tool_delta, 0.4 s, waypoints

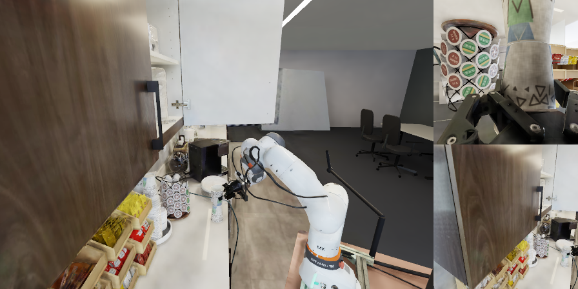R 3 710 1187, -90 34 -28, 30 0 -95, 75. Camera 879, 0 29 96, 100 0 0

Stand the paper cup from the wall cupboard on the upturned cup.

R499500498499500500500
